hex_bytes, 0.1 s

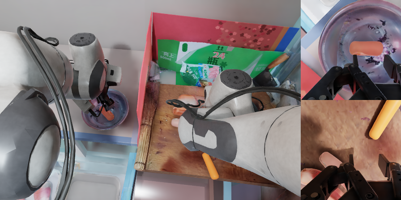R 198 765 313, 2 100 -1, -71 1 -70, 45. L -182 787 460, -1 100 -1, -67 0 74, 47. Camera 882, 0 85 52, 100 0 0

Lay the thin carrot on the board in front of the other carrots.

8578227EF8057F98D37B680080080080080080075C
